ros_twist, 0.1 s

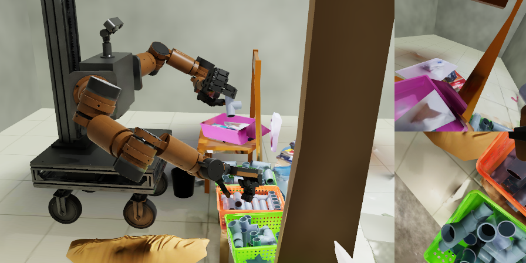R 576 -372 144, -16 -15 -98, -98 -6 17, 58, tips -94 -72 151, -110 -133 154, -85 -150 152, -37 -90 43, -19 -109 35. L 531 23 474, 82 -1 -57, 51 -44 74, 36, tips -97 74 149, -103 124 150, -68 126 146, -37 90 43, -18 109 35. Camera 568 -1835 973, -10 93 -34, 99 11 0

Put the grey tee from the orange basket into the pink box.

right_twist: {linear: {x: 0.000, y: 0.000, z: 0.000}, angular: {x: 0.00, y: 0.00, z: 0.00}}
right_gripper: {position: 0.058}
right_thumb: {thumb_x: 0.000, thumb_y: 0.000, thumb_z: 0.000}
right_index: {index_x: 0.000, index_y: 0.000, index_z: 0.000}
right_middle: {middle_x: 0.000, middle_y: 0.000, middle_z: 0.000}
right_ring: {ring_x: 0.000, ring_y: 0.000, ring_z: 0.000}
right_little: {little_x: 0.000, little_y: 0.000, little_z: 0.000}
left_twist: {linear: {x: 0.025, y: 0.022, z: -0.071}, angular: {x: 0.15, y: 0.69, z: -0.20}}
left_gripper: {position: 0.034}
left_thumb: {thumb_x: 0.000, thumb_y: 0.000, thumb_z: 0.000}
left_index: {index_x: 0.000, index_y: 0.000, index_z: 0.000}
left_middle: {middle_x: 0.000, middle_y: 0.000, middle_z: 0.000}
left_ring: {ring_x: 0.000, ring_y: 0.000, ring_z: 0.000}
left_little: {little_x: 0.000, little_y: 0.000, little_z: 0.000}
